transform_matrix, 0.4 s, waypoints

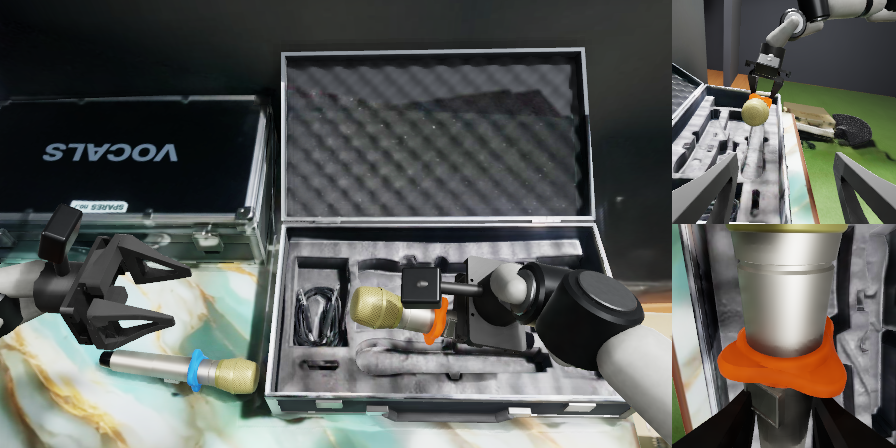R 470 -198 158, 10 27 -96, 99 -4 9, 34. L 437 127 279, -1 -100 -4, -99 1 17, 61. Camera 191 -84 785, 56 7 -83, 6 -100 -4
right matrix: 0.013 0.995 0.101 0.470 0.962 -0.040 0.269 -0.198 0.272 0.094 -0.958 0.158; gripper: 0.034
left matrix: 0.167 -0.986 -0.015 0.437 -0.038 0.009 -0.999 0.127 0.985 0.168 -0.036 0.279; gripper: 0.061

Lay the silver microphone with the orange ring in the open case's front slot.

right matrix: -0.007 0.987 0.158 0.479 0.998 0.018 -0.066 -0.217 -0.068 0.157 -0.985 0.128; gripper: 0.000
left matrix: 0.188 -0.982 -0.008 0.421 -0.048 -0.001 -0.999 0.172 0.981 0.188 -0.047 0.268; gripper: 0.062
